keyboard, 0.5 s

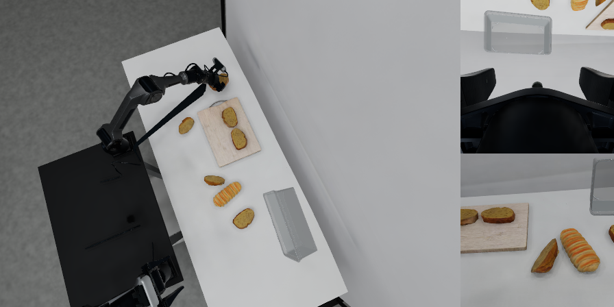R -195 839 -231, 75 51 42, -48 -1 88, 100. L -60 1131 657, 39 86 34, -65 0 76, 70. Camera 1183, 0 98 22, 100 0 0

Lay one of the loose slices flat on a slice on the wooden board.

L> f1 x2
